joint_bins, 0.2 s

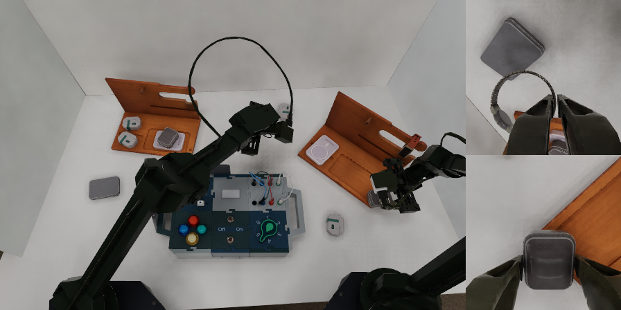R joints -27 15 41 13 36 -132, 267 -421 49, 0 13 -99, 100 5 1, 51. L joints -40 54 -37 22 71 50, 467 -29 83, 27 27 -93, -95 21 -22, 3. Camera -3 -1 871, 46 0 -89, -3 -100 -2

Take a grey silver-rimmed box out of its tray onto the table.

114 128 126 124 133 105 144 131 126 131 102 121 151 0
